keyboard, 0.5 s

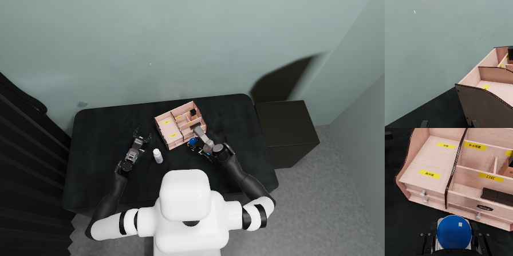R -1 1270 587, -56 63 54, 70 0 72, 53. L -300 1238 638, 26 14 95, 90 33 -30, 72. Camera 1369, 0 88 47, 100 0 0

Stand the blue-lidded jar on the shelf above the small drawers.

R> a36 r48 w1 q2 x41 L> a6 r3 s57 k5 e1 l3
